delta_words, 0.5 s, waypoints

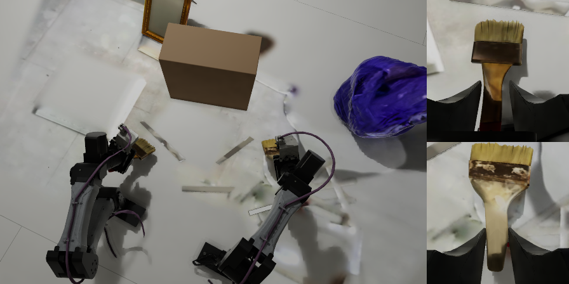R 245 1034 222, 0 81 58, 98 -12 17, 31. L -317 1073 277, 34 79 50, 80 3 -60, 40. Camera 1178, 0 95 30, 100 0 0

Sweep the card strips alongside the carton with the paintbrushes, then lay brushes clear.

R left 6 up 20 tipnear 1 ccw 16 tipleft 1 close 31 L right 7 down 16 near 8 cw 3 tipright 1 close 40
